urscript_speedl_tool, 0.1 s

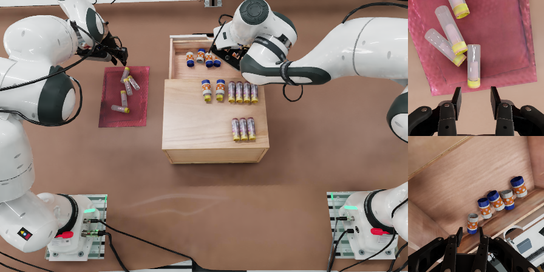R 89 863 624, -7 94 33, -83 -24 50, 40. L -382 973 657, 13 99 -4, -97 14 21, 41. Camera 1046, -3 95 32, 100 3 0

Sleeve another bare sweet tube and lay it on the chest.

speedl(in_tool([0.002, 0.010, 0.040, 0.00, -0.01, 0.03]), a=5) # right
rq_move(138) # right
speedl(in_tool([0.001, 0.002, 0.050, 0.00, 0.00, 0.00]), a=5) # left
rq_move(135) # left
